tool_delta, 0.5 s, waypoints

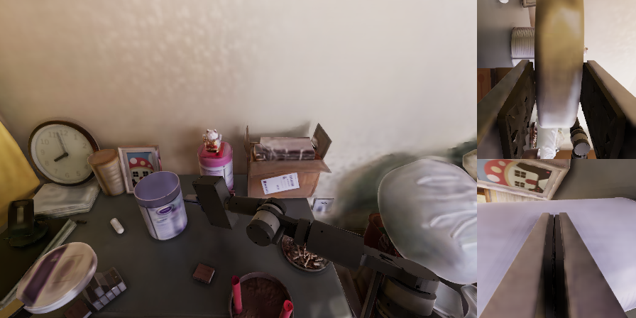R -159 481 482, -82 34 45, 29 94 -16, 0. L -423 470 165, 39 0 92, 0 -100 -1, 24. Base. Camera 583, 0 56 83, 100 0 0

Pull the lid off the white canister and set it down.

R508495493501500500500 L484498503498498499476 B500500500
